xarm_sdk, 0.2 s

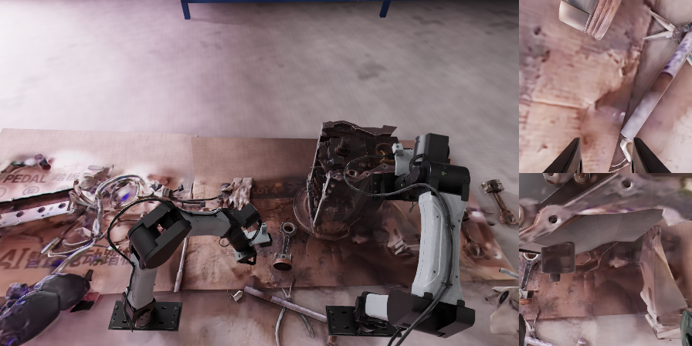R 280 -373 467, 45 1 -89, 1 -100 0, 98. L 198 15 130, -21 -34 -92, -90 -31 32, 32. Camera -131 -46 1134, 57 3 -82, 3 -100 -2
right.set_servo_cartesian([280.0, -372.9, 466.8, -179.9, -26.8, 0.5])
right.set_gripper_position(850)
left.set_servo_cartesian([197.6, 14.6, 130.4, 160.9, -13.8, -66.0])
left.set_gripper_position(277)

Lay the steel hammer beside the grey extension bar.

left.set_servo_cartesian([153.8, -58.4, 129.3, 151.6, -18.2, -80.4])
left.set_gripper_position(275)
